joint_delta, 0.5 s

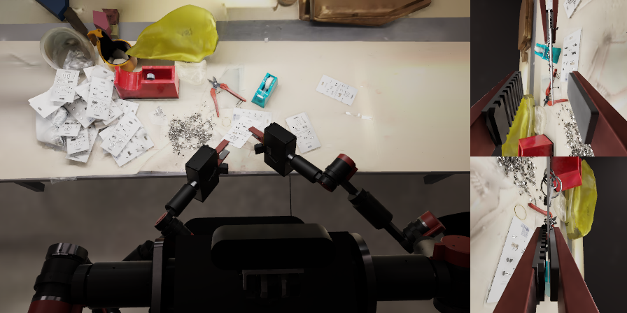R joints 121 -75 -136 -96 26 39 -67, 435 -21 106, 68 63 -38, 45 5 89, 2. L joints -68 -88 153 -127 44 48 52, 368 68 143, 77 -53 -36, -43 -1 -90, 34. Camera 17 50 1187, 30 -1 -95, -2 -100 0

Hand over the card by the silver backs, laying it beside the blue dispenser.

R654591476526675650391498 L549516544411530547541501
